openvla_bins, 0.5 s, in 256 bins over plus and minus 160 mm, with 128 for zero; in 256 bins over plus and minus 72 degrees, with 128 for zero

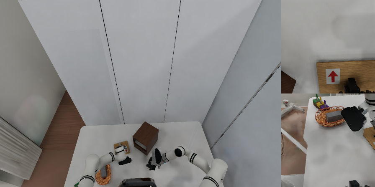R 55 535 1061, -59 57 57, -2 -72 69, 0. L -169 481 1269, -11 27 96, -96 22 -17, 12. Camera 1271, -3 -69 -72

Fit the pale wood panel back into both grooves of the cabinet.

128 128 128 128 128 128 0 142 118 83 132 129 96 0
